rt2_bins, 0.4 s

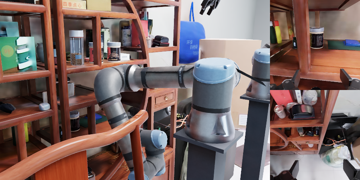R 374 -375 415, 49 -2 -87, -3 -100 1, 88. L 543 264 -182, 97 13 -18, 13 -99 0, 83. Camera -292 985 311, 65 -73 -23, -75 -67 0

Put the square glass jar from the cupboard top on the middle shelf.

0 128 128 128 128 128 128 0 143 130 53 128 140 113 17
